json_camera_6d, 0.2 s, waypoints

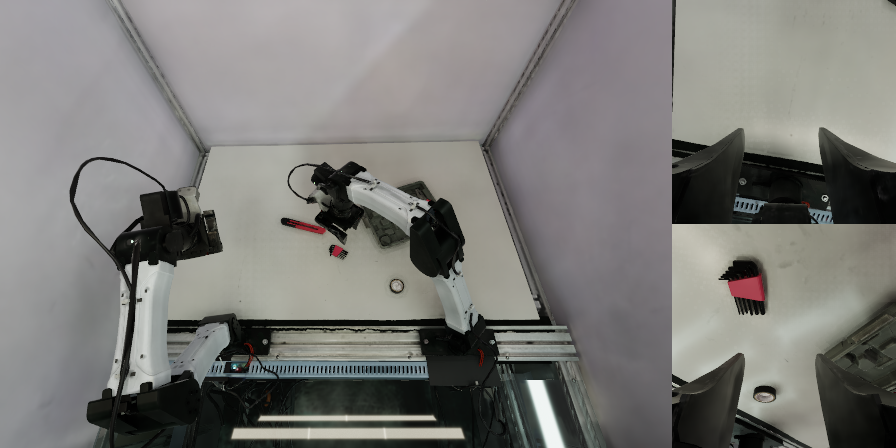R 34 27 871, -8 46 88, 56 -71 42, 58. L -325 56 723, -9 -6 99, 98 -19 8, 60. Camera 851, -3 -51 -86
{"right": {"position": [0.034, 0.027, 0.871], "rotation": [-0.824, -0.530, 0.200, 0.561, -0.712, 0.423], "gripper": 0.058}, "left": {"position": [-0.325, 0.056, 0.723], "rotation": [-0.182, -0.980, -0.076, 0.979, -0.188, 0.079], "gripper": 0.060}}

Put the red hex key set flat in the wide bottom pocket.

{"right": {"position": [-0.006, 0.043, 0.865], "rotation": [-0.849, -0.511, 0.133, 0.515, -0.745, 0.425], "gripper": 0.058}, "left": {"position": [-0.325, 0.055, 0.722], "rotation": [-0.187, -0.979, -0.076, 0.978, -0.193, 0.083], "gripper": 0.060}}
